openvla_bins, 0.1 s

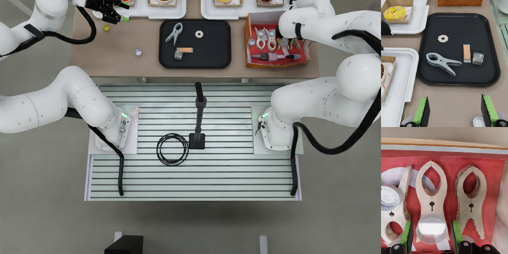R 439 -406 1176, 1 22 98, 100 -2 0, 51. L -258 -466 1038, 82 14 55, 4 95 -30, 66. Camera 1108, -1 -22 -98

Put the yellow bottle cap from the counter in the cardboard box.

128 126 120 128 128 128 148 122 127 132 124 118 127 139
